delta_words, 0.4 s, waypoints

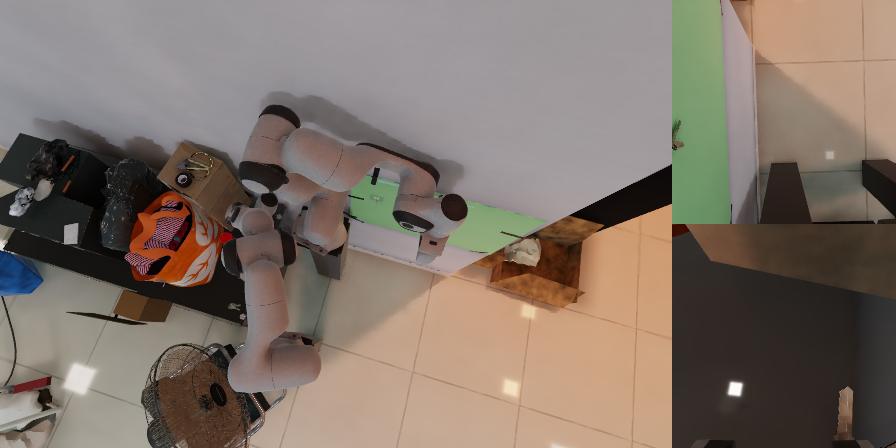R -374 1540 476, -37 93 -7, 16 14 98, 38. L 279 1066 287, -1 100 1, -29 1 -96, 78. Camera 1561, 0 96 29, 100 0 0

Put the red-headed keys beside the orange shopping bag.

R right 19 down 3 near 18 ccw 1 tipright 3
